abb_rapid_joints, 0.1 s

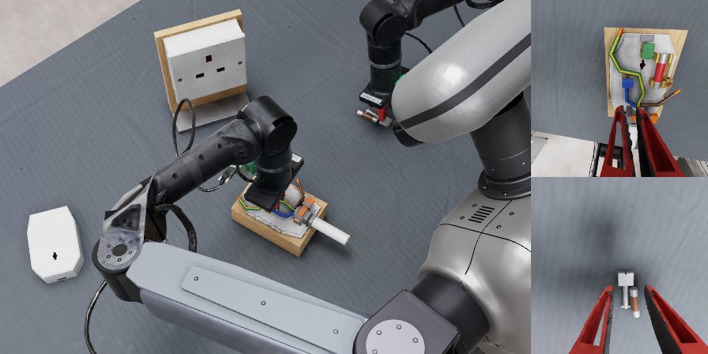R joints 22 140 -71 -9 -89 -119, 368 -236 38, -21 -3 -98, -17 99 1, 31. L joints -30 156 -60 10 88 -111, 342 89 114, -5 -6 -100, 27 -96 4, 12. Camera -28 461 1132, 36 -33 -87, -68 -73 0
T_ROB_R: MoveAbsJ [21.7,139.7,-71.0,-8.6,-88.6,-119.2], vmax, fine, tool0;
T_ROB_R: g_MoveTo 30.9;
T_ROB_L: MoveAbsJ [-30.1,155.7,-60.0,10.4,87.6,-111.1], vmax, fine, tool0;
T_ROB_L: g_MoveTo 12.0;

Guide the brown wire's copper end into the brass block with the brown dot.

T_ROB_R: MoveAbsJ [21.7,139.7,-71.0,-8.6,-88.6,-119.3], vmax, fine, tool0;
T_ROB_R: g_MoveTo 29.7;
T_ROB_L: g_MoveTo 11.8;
